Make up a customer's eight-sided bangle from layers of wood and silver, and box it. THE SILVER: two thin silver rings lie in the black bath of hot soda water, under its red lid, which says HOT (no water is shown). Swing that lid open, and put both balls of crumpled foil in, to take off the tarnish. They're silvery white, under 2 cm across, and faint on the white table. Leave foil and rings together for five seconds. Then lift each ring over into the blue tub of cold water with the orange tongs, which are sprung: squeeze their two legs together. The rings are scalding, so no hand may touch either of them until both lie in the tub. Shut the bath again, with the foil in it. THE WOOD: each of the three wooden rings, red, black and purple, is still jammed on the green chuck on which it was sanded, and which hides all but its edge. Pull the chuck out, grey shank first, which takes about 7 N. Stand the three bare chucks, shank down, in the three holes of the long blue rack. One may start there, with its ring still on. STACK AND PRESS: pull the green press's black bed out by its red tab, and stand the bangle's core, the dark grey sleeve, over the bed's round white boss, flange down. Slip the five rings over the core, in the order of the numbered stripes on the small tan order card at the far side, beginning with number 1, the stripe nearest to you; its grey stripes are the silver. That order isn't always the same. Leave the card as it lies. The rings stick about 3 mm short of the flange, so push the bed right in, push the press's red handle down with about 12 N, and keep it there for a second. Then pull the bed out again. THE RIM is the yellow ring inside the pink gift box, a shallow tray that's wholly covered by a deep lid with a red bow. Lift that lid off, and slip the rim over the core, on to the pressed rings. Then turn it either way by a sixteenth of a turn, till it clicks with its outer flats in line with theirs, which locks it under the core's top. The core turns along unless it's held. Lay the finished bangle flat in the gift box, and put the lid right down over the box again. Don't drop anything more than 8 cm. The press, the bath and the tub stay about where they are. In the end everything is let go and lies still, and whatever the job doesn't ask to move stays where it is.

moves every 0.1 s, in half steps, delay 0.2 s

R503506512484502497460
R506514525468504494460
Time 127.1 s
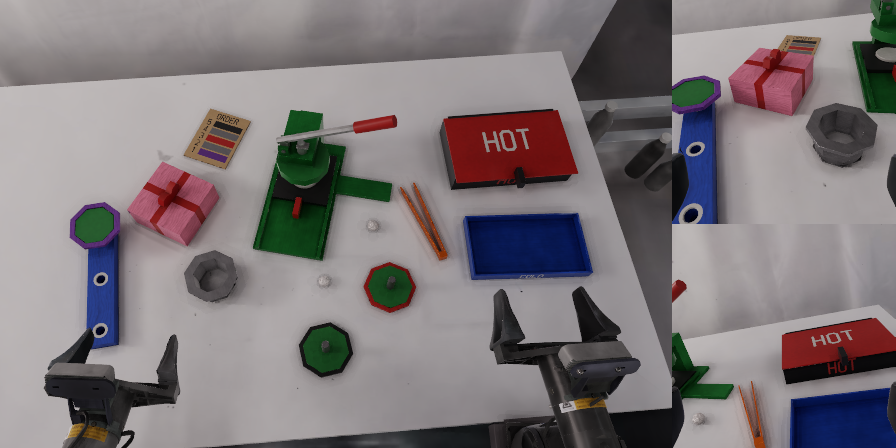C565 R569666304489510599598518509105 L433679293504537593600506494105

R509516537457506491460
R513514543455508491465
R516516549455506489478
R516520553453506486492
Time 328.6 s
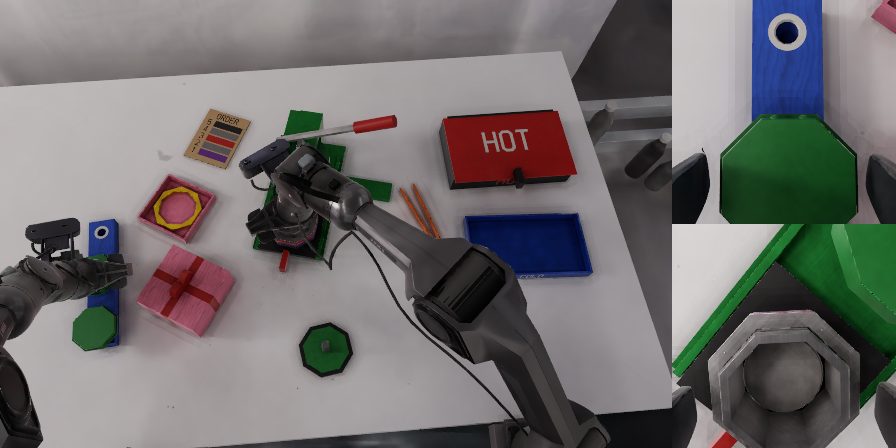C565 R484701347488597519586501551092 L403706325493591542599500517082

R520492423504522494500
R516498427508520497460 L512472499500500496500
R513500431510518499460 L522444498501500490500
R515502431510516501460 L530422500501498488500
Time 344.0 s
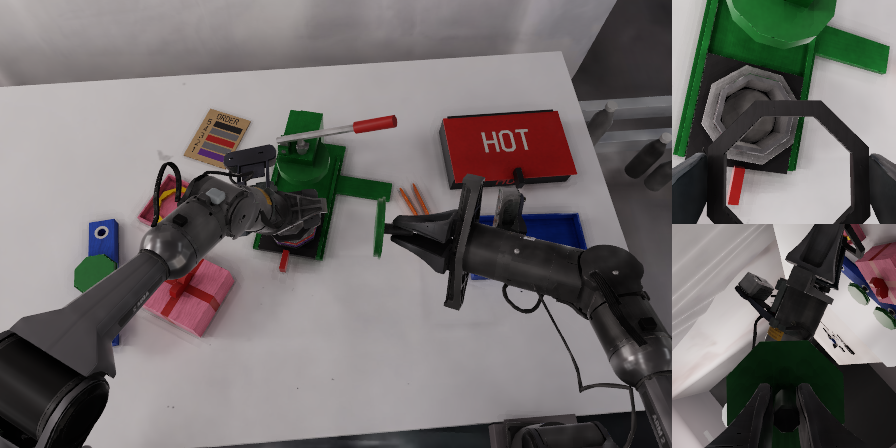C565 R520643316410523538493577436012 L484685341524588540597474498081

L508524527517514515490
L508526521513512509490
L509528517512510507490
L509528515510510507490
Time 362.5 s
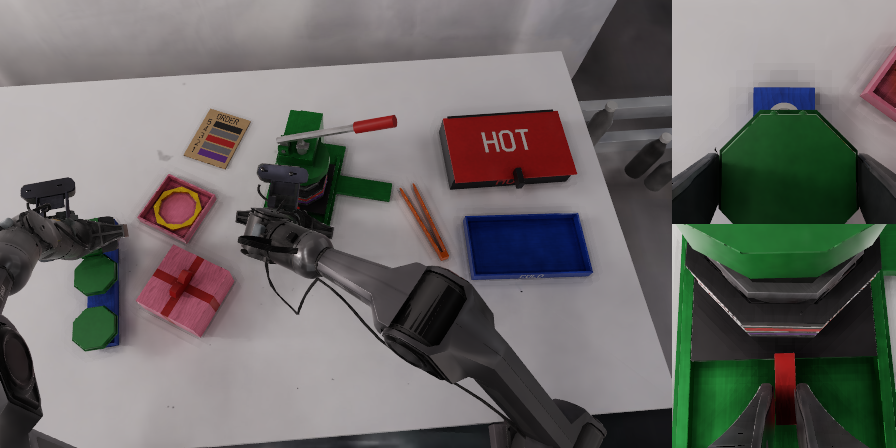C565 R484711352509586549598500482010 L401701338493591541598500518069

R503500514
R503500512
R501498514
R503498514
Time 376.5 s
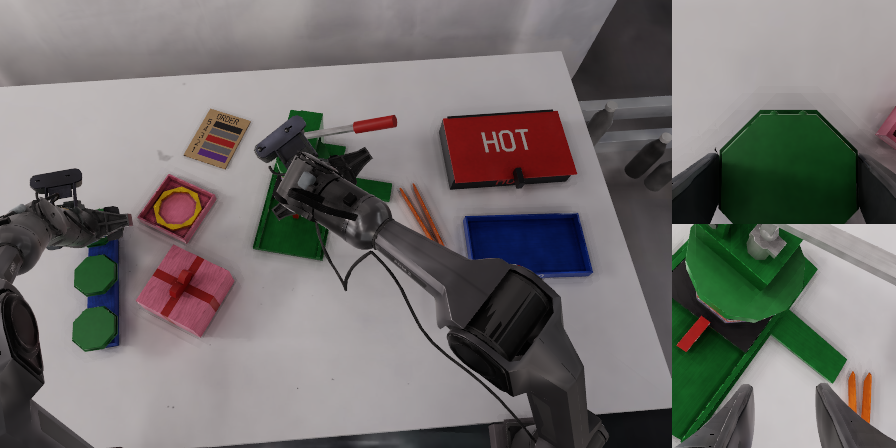C565 R499682353510586550585467541031 L399707346492591541598500518069

R458552503504546530500
R460552501504546528500
R460552501504544528500
R460554503504544528500
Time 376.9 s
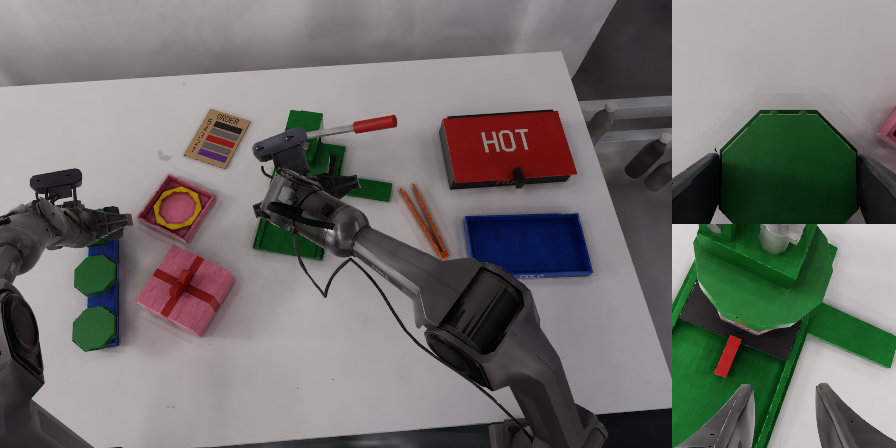C565 R493691352509587549597480517031 L399707346492591541598500518069

R460556505504546528500
R469564514504538524500
R478572522502530520500
R488568529503518512500
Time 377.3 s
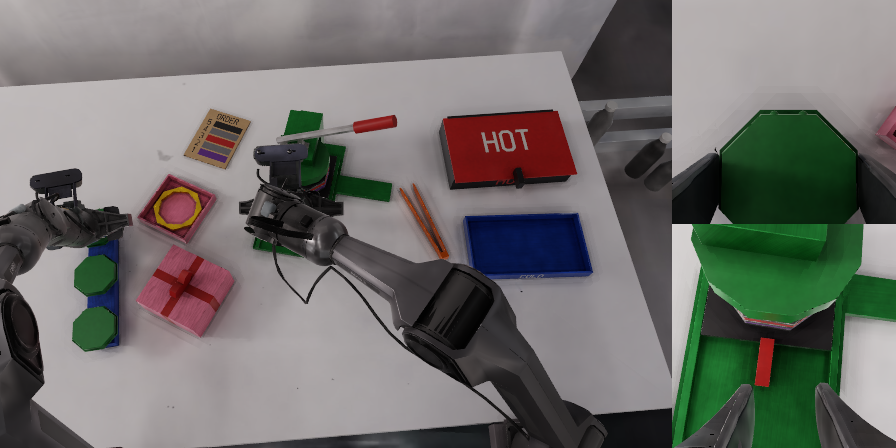C565 R487699352509587549600494493031 L399707346492591541598500518068

R497560536502510506500
R502536528502506502500
R504518520
R503506514
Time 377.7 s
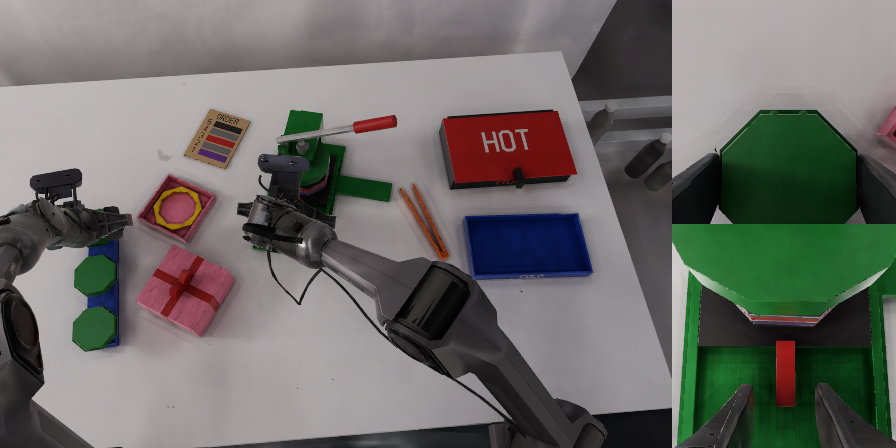C565 R484710354508587549599500484031 L399707346492591541598500518068

R501504512
R501504510500504502476 L500500500500500500516
R503506510500504502476 L500500500500500500516
R504506506500504500488 L500500500500500500511
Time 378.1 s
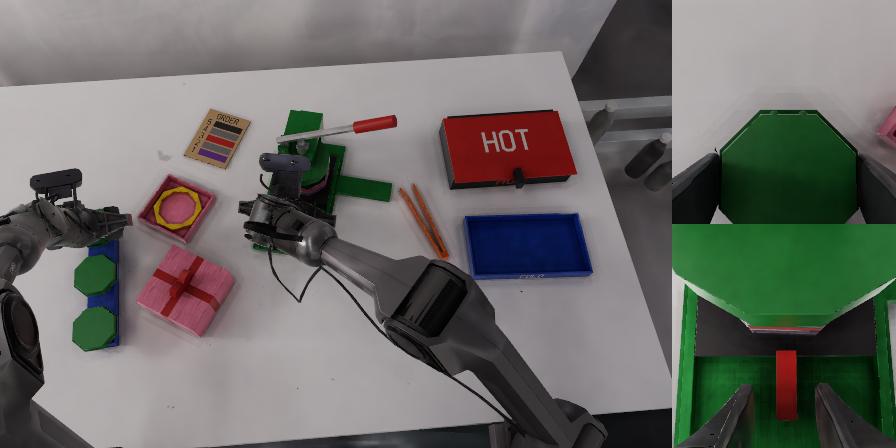C565 R484710356508587549599501484025 L399707346492591541598500518070

R502506506
R502506506
R502506504
R500506504
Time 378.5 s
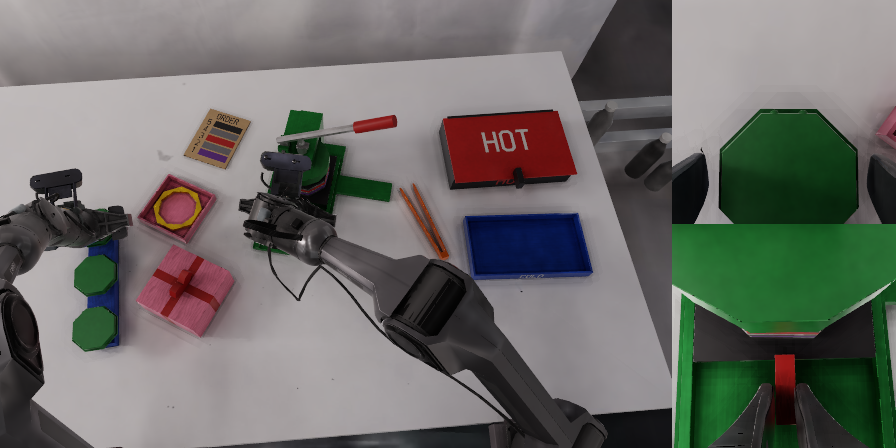C565 R485710356508587549598501482010 L399707346492591541598500518083

R500506504
R502504504
R502504504 L504470502
R500504504 L506440502
R500504504 L508426505500500498500
R497506484 L531436516496498498500
R493506461 L556456526490496495500
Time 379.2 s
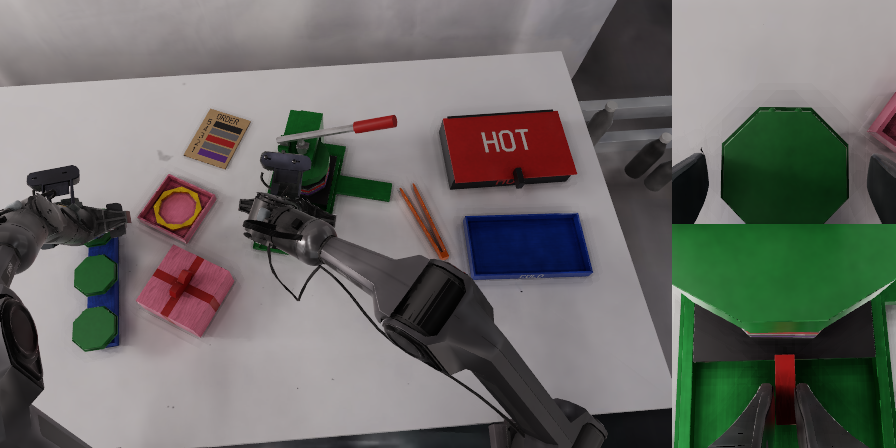C565 R485710356509587549598501482010 L400702345493591541598499518083

R492508451 L558470524490494495500
R491508437496502500504 L562490525488492495500
R488508425 L566512527488490495500
R490508425494502498490 L564522527488490497500
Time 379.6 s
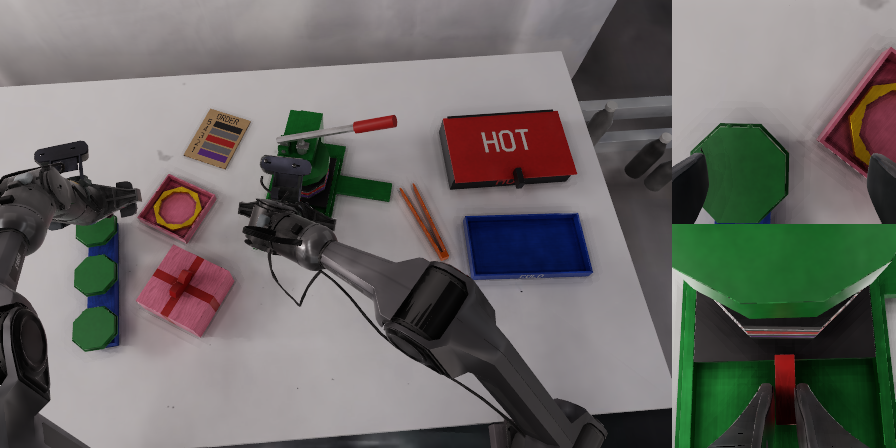C565 R484710354508586550598502482010 L408695350495592538598498520083

R488508419494502498504 L564528529488488499500
R488508419 L560526529490488501500
R486508421 L556524528492488501500
R489508435 L537518519494492502500
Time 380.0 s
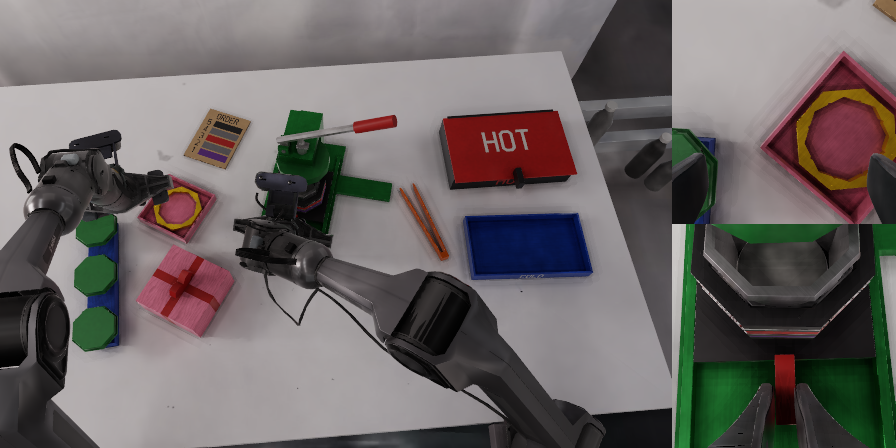C565 R483710346508586550598501482010 L420698354495594532597497526083

R490508441 L523524514496494502500
R492508445 L515528511496496502500
R492508445 L511530511
R494508447496500500500 L511526511500498502500
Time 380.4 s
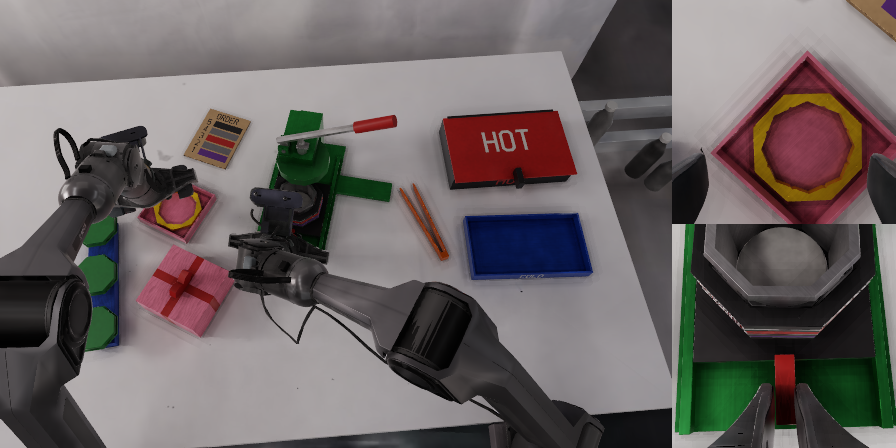C565 R482710340509586550598501481010 L426701357493595529595498530083

R494508451 L509520513
R495508456 L509516513502498504500
R495508460 L507516511
R495508460 L507518511
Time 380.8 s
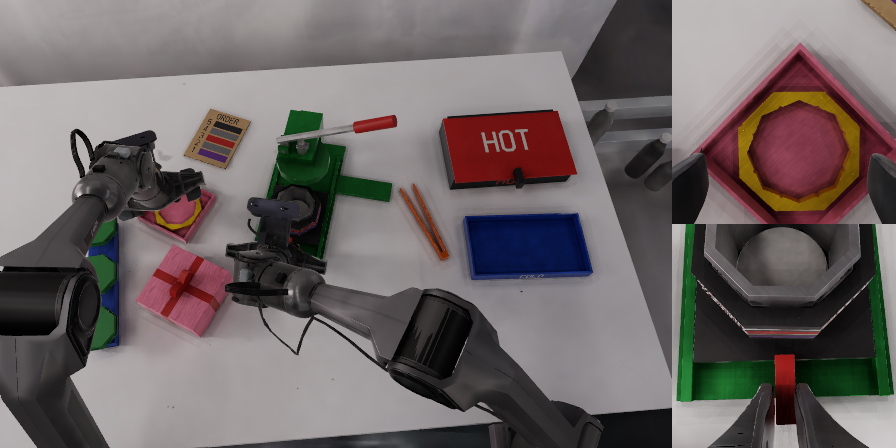C565 R481710336509586550598501482010 L428705357493596528595498531083

R495508460 L507516513502498502500
R497508462 L505510512
R497508466 L501506510
R498508470 L499502510
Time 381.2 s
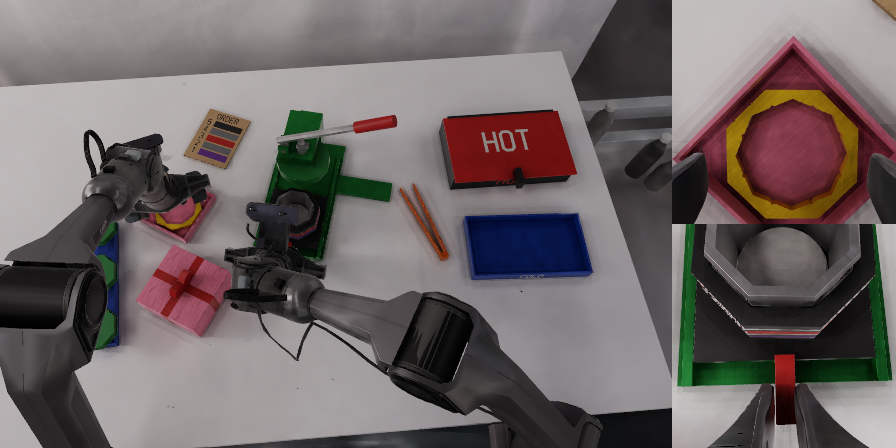C565 R481710334509586550598501482010 L430708358492596527595499532083

R498508472 L499500510
R498508472 L499500510
R498508472 L499500510
R498506476 L499500508
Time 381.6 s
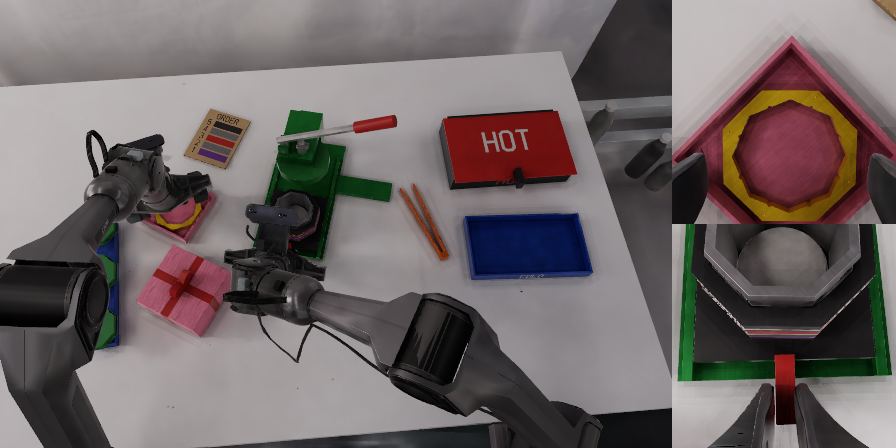C565 R480710334509586550598501482010 L430708358492596527594499533083

R499506484 L500500504
R501506490
R502504494
R502504496
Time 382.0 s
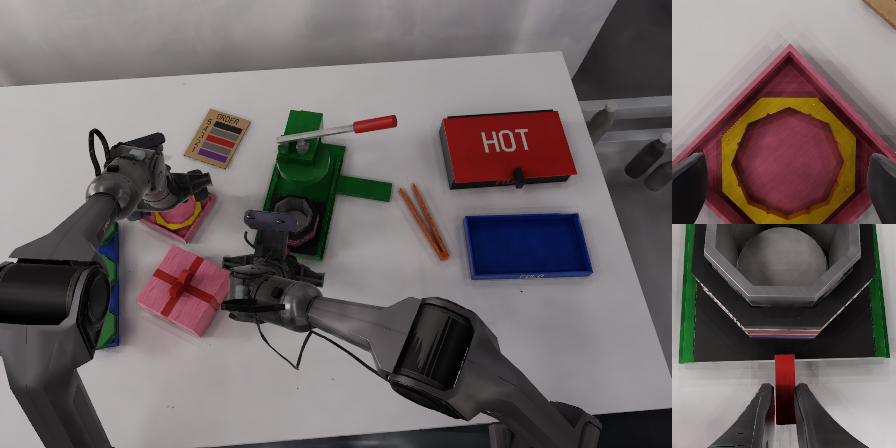C565 R480710331509586550598501482010 L430709359491596528595500532083

R502504496
R502504498
R502504498
R502504498
R502504498
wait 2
R502502500500500500519 L500500500500500500506
R502502500500500500519 L500500500500500500506
R500498506502500500511
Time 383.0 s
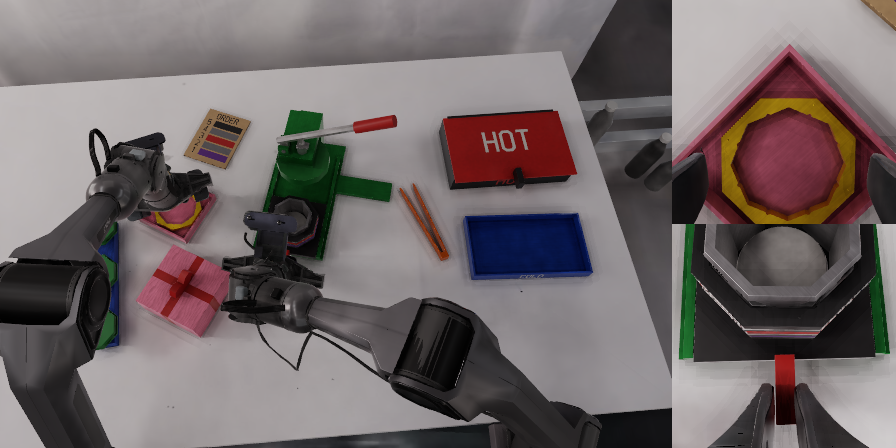C565 R480711330509587549598501481013 L430709359491596528595500532084

R497486518506498502500
R497484520506498502500
R497484518506498502500
R499484516
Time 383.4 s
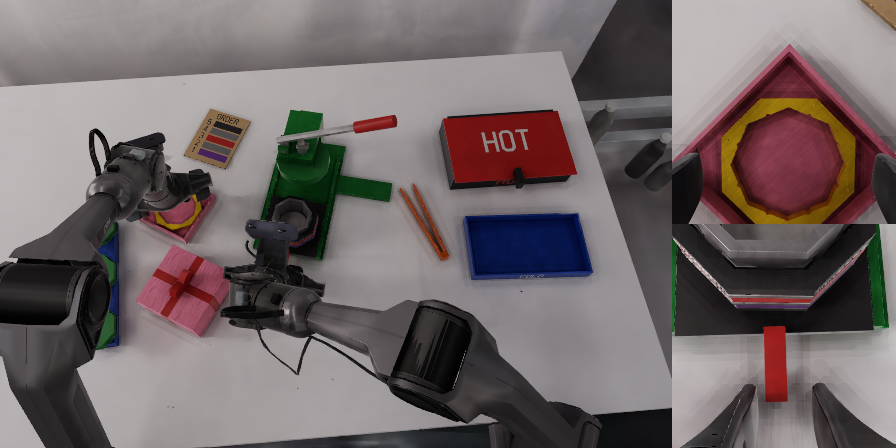C565 R480713327509588547598500481027 L430709359491596528595500532088

R497488512
R496462498496492506500
R497436484487484509500
R501444484481472517500
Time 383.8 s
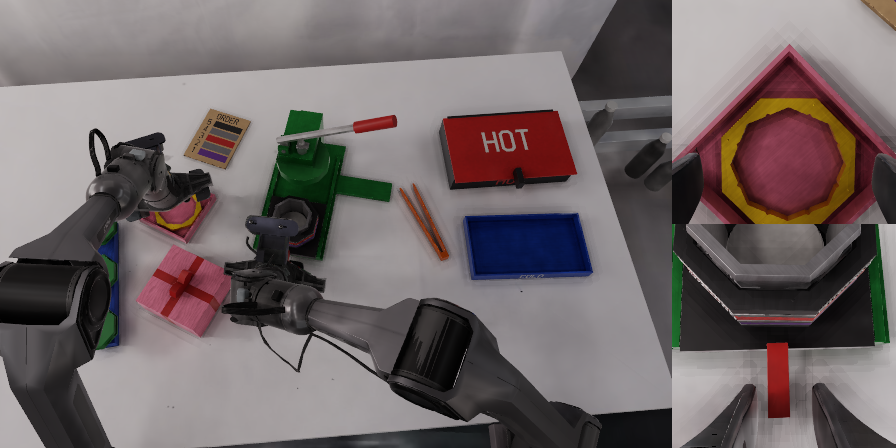C565 R480712329509587548598500482027 L430709359491596528595500532088

R505468484476466520500
R509496489478462524540
R509508491480462527540
R507508490490462531540
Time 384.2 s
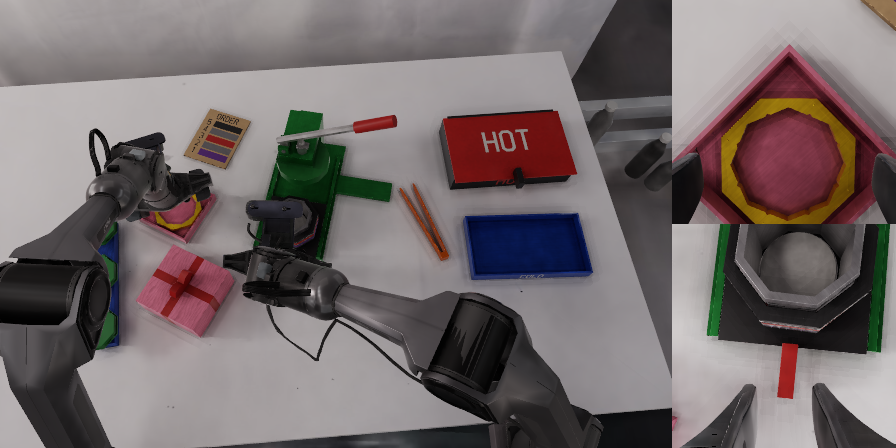C565 R480703329493591541600509497035 L430709359491596528595500532088

R507504492497462534534
R506502496510464531521
R506500500520466530507
R506498502528470522500
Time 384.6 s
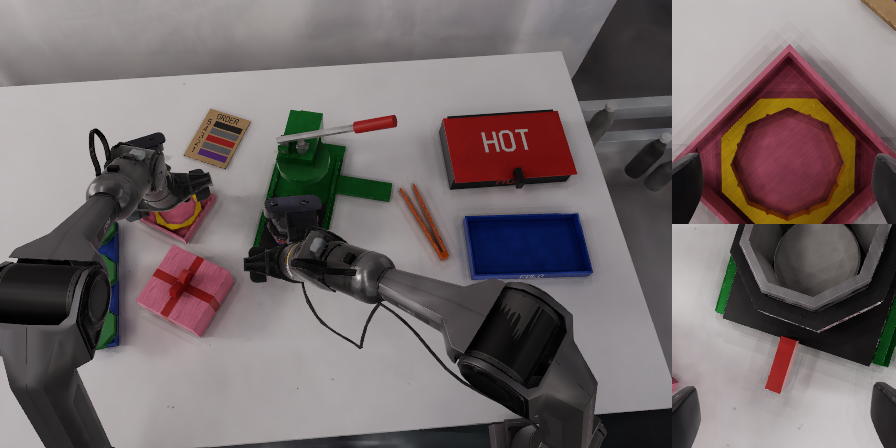C565 R483704329471590532595525517091 L430709359491596528595500532088

R508498507537472517500
R509496511541476511500
R511496513544476505500
R511496515546476499500
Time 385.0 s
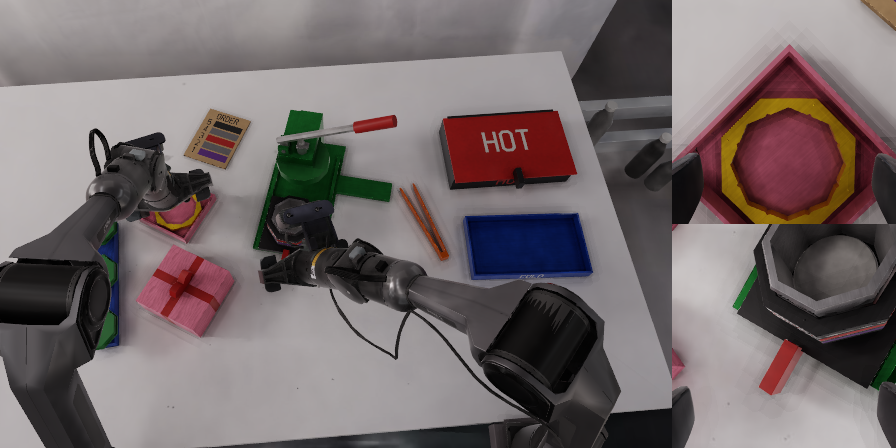C565 R484705329455581538587531538094 L430709359491596528595500532088

R513496517548478496500
R516496521549480494500
R516498521546478495500
R516500521542474497500 L502508498498500500500
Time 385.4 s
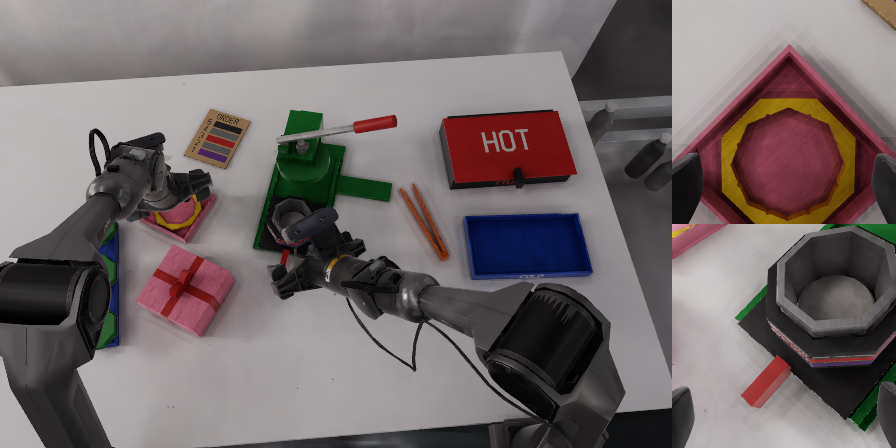C565 R486704332448570549580520557094 L430709359491596528595500532088

R516504521540470497500 L504516498
R518510523534466501500 L504520496494500500500
R518510525528462506500 L502522494494500500500
R516510523517458511500 L500520494
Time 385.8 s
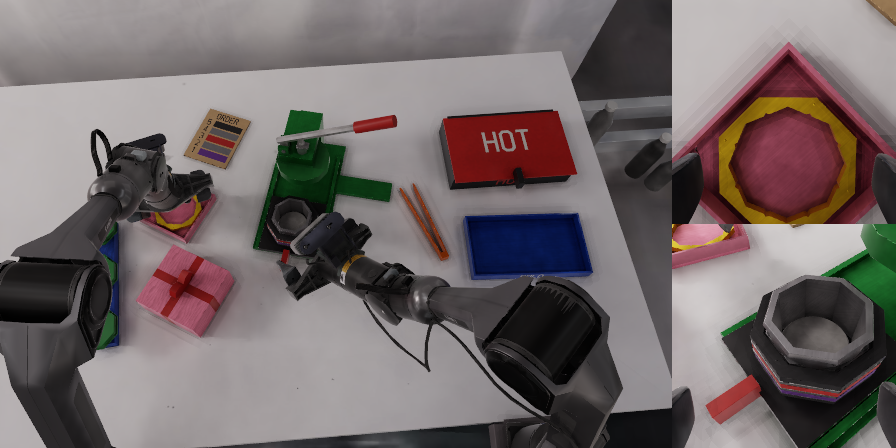C565 R488703337440557556569502572094 L430710359491596527595500533088

R515510519511458515500 L500514494494500500500
R507508509503470512500 L500510494
R501504508501472512500 L500508500498500500500
R501500510499474512500 L500508502500500500500
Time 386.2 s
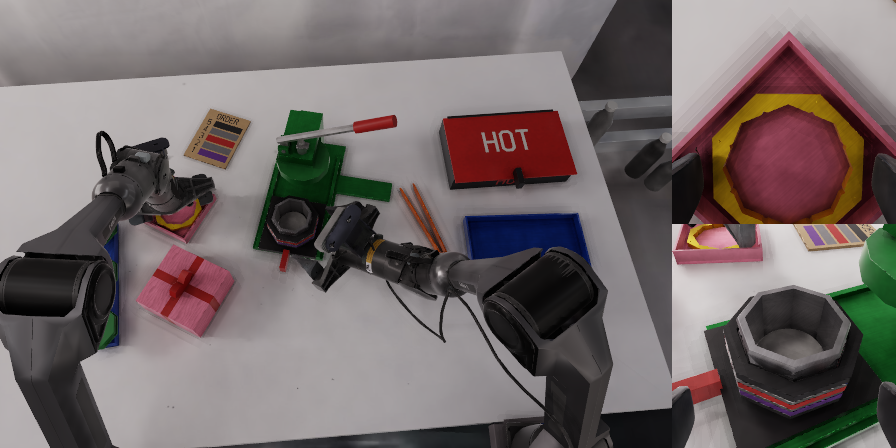C565 R492704342426548547552495585094 L430713358491596525595501533088

R505502512497472510500 L500508504
R504504506497478508500 L500506504502500500500
R502504504495478508500 L500504502
R502504506495476508500
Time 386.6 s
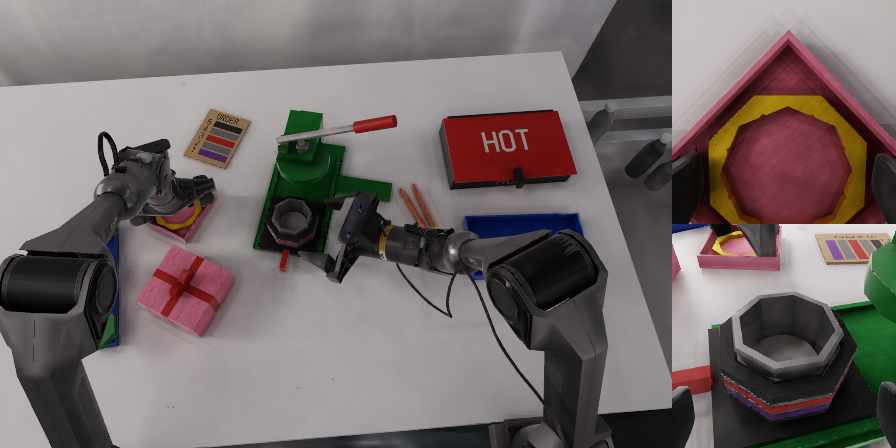C565 R493704344417544536538497592094 L430714359491596525595501533088

R503502510495474508500
R504504504498478506500
R500504500496486504500
R498504498496494504500
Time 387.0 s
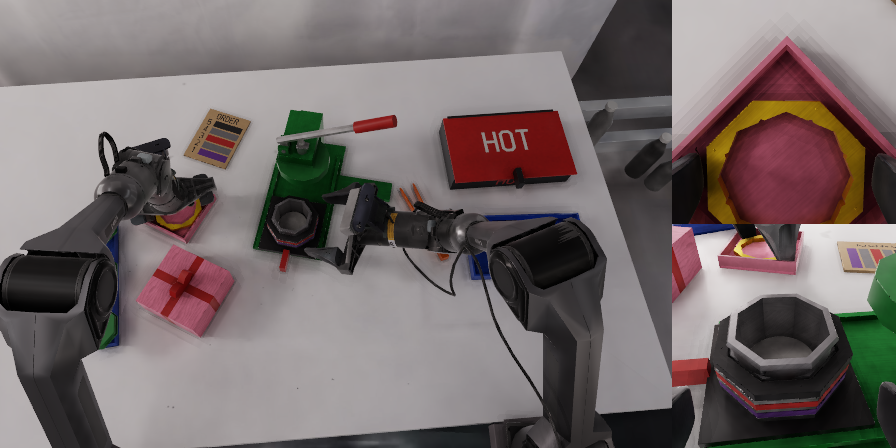C565 R493704346412541524526498597094 L430714359491596526595500533088

R496502498
R498502498
hold
hold
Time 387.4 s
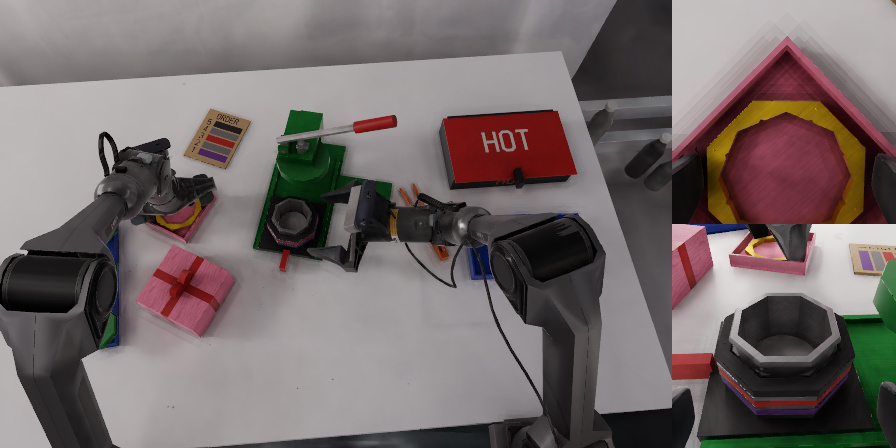C565 R494704346411541520521498598094 L430714359491596526595500533088

hold
hold
hold
hold
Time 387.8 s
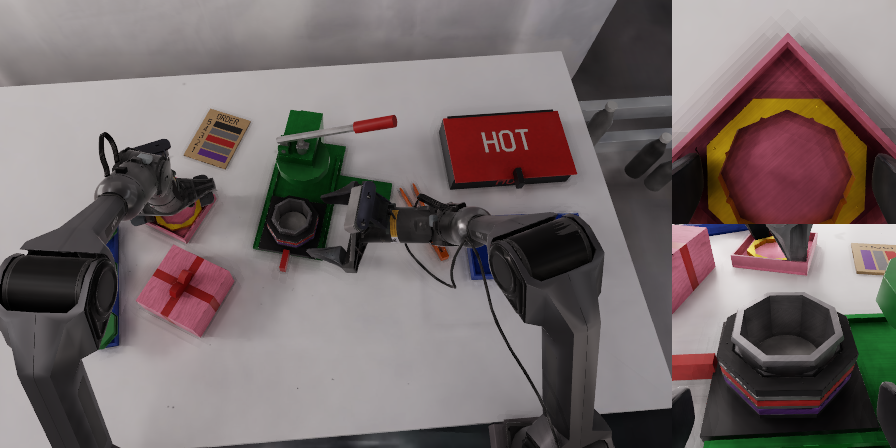C565 R493705346410540519521499598094 L430714359491596526595500533088

hold
L500500500500500500481
L500500500500500500481
L500500500500500500490
L500500500500500500490
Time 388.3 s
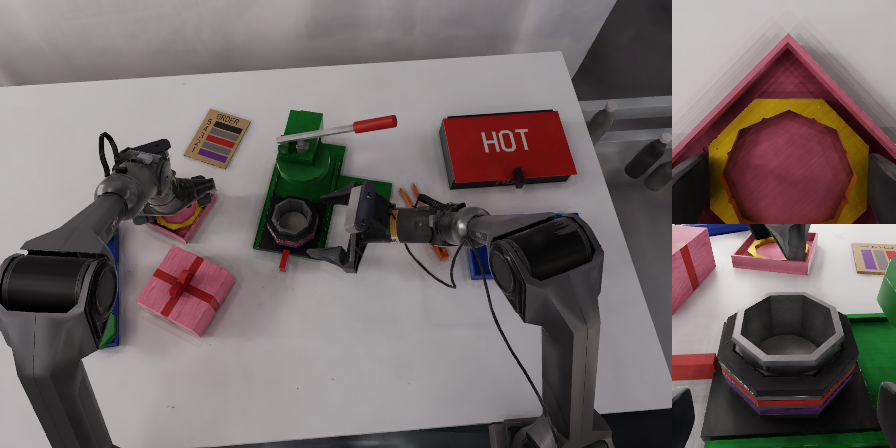C565 R493705346410540519521500598094 L430714359491596526595501532080

L500500500500500500490
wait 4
R484506505502500504500 L500486504504500500490
R467514508501500508500 L501470508508500499490
R455518509503500510500 L501454510508500499490
R449516508505498510500 L501438510506500500490
R464508503506498506500 L524428504504512500490
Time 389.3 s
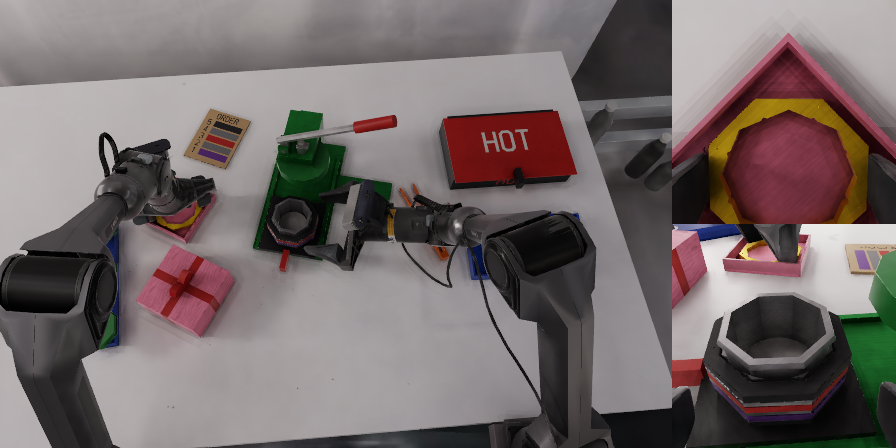C565 R491706348410538521523501597094 L430713359491596526595500533080

R480502500504498504500 L548424498504524500490
R490498497 L544440497504524500490
R494498498 L559454492504528498490
R494498496 L569462487502534498490
